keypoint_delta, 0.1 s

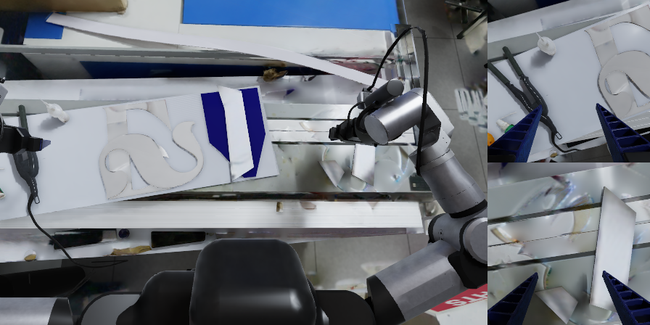R 352 802 287, 3 97 23, 99 0 -12, 89. L -469 684 235, 6 93 37, 99 0 -17, 79. Camera 860, 5 96 26, 100 -5 0

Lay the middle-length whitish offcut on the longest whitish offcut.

R532501496501500502500501494 L500500500504500499495500501
